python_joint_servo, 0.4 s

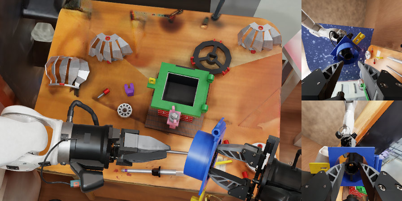R joints -24 -26 -45 -101 -6 -38 -40, 288 -96 194, 40 91 -12, 75 -25 61, 34. L joints 20 -49 40 -81 49 -24 53, 309 -4 188, -8 -98 -16, -2 16 -99, 41. Camera 95 19 924, 39 -1 -92, -2 -100 0
right.servo_j([-0.425, -0.446, -0.779, -1.764, -0.107, -0.658, -0.705])
right.gripper.move(0.034)
left.servo_j([0.350, -0.849, 0.702, -1.414, 0.854, -0.413, 0.921])
left.gripper.move(0.041)

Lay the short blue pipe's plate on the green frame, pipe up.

right.servo_j([-0.492, -0.510, -0.750, -1.687, -0.184, -0.692, -0.818])
right.gripper.move(0.000)
left.servo_j([0.380, -0.884, 0.697, -1.352, 0.855, -0.462, 0.996])
left.gripper.move(0.042)
